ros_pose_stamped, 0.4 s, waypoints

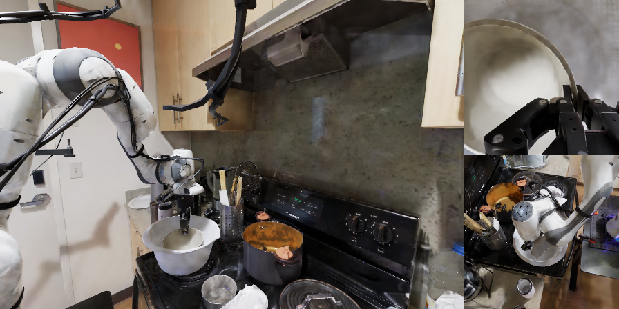R 478 239 97, -4 -7 -100, 56 82 -8, 8. Camera 145 -452 518, 64 75 -12, 76 -65 0
pose: {position: {x: 0.4776, y: 0.2389, z: 0.0972}, orientation: {x: -0.294, y: -0.955, z: 0.038, w: 0.008}}
gripper: {position: 0.0077}

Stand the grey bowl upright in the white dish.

pose: {position: {x: 0.4796, y: 0.2435, z: 0.0793}, orientation: {x: -0.303, y: -0.953, z: 0.031, w: 0.008}}
gripper: {position: 0.0003}
